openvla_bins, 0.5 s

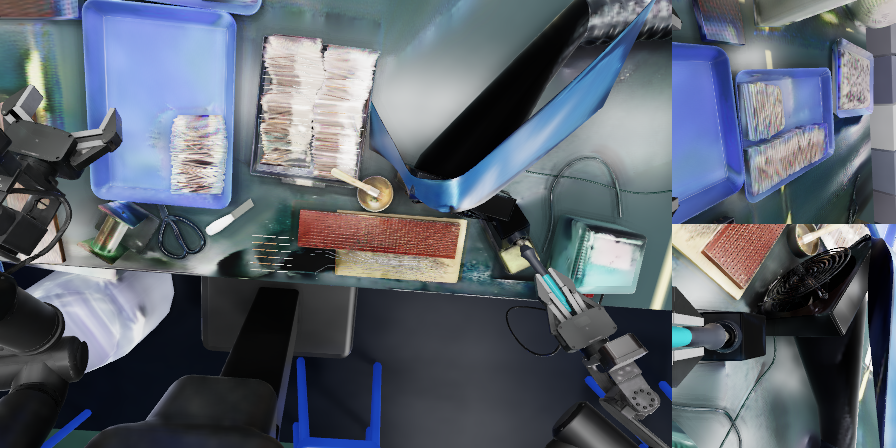R 377 100 714, -36 -80 48, 87 -47 -12, 17. L -365 -186 574, 22 -90 38, 96 26 6, 107. Camera 797, 1 25 -97

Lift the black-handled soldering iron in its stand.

127 125 130 128 129 125 0 128 128 128 128 128 128 255
